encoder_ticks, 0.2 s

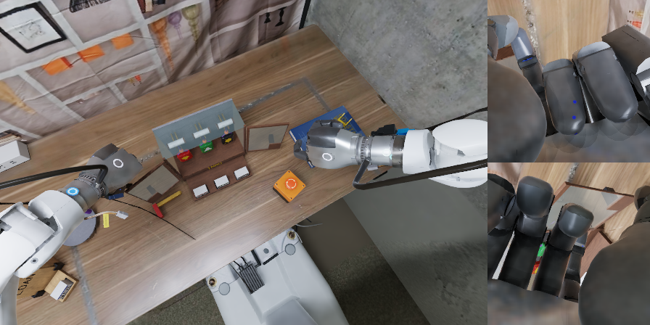R joints -58 -67 18 -130 -66 60 25, 482 -263 254, 65 -36 -67, -48 -87 0, 51, tips -55 -129 241, -53 -193 241, -11 -127 172, 11 -127 167, 23 -134 139. L joints 10 42 29 -88 58 -54 -41, 631 205 213, 40 41 -82, 71 -70 -1, 0, tips -61 160 214, -64 167 216, -32 148 128, -13 151 125, 2 166 111. Camera 351 12 776, 29 -16 -94, -47 -88 0
1388,1285,2253,569,1296,2731,2336,51,-55,-129,241,-53,-193,241,-11,-127,172,11,-127,167,23,-134,139,2162,2526,2376,1045,2713,1439,1583,0,-61,160,214,-64,167,216,-32,148,128,-13,151,125,2,166,111

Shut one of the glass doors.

1388,1285,2253,569,1296,2731,2336,53,-55,-129,241,-53,-193,241,-11,-127,172,11,-127,167,23,-134,139,2216,2558,2349,964,2685,1458,1565,0,-61,160,214,-64,166,216,-32,148,128,-13,151,125,2,166,111
